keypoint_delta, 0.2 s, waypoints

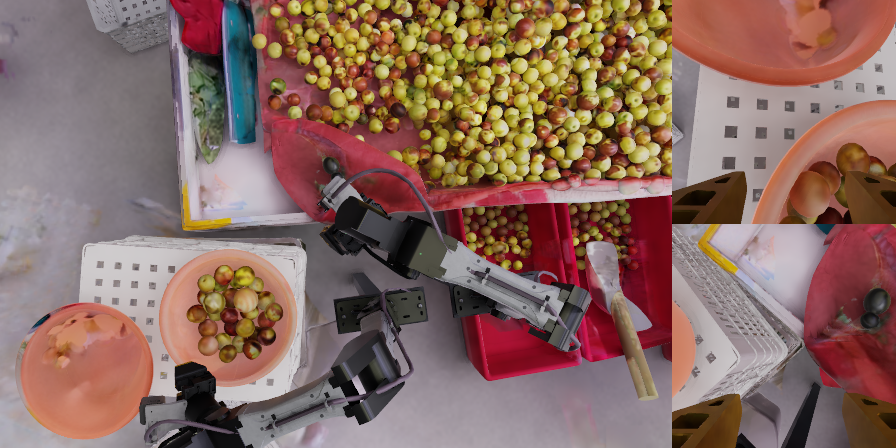R 30 982 17, -49 85 18, 66 23 71, 50. L -275 1009 -302, -59 77 25, 4 -28 96, 49. Camera 1312, 2 100 1, 100 -2 0

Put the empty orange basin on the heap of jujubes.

R571477533498500523515497519 L497494510472500460515505457
